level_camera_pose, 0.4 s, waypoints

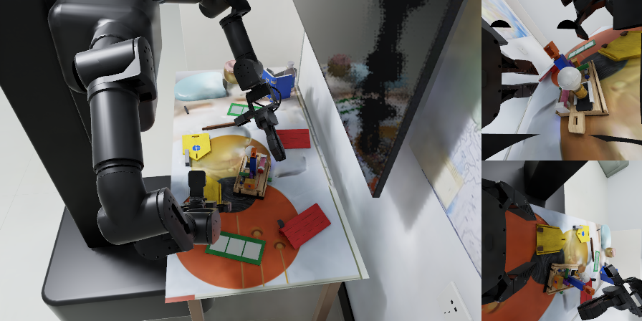R -116 981 759, -3 71 71, 100 0 5, 108. L 140 924 928, 32 51 -80, 47 65 60, 22. Camera 1032, 0 71 70, 100 0 0
R471745440497571571600500505108 L535731482532551420547565560022

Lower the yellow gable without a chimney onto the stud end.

R469746440496571571600500505108
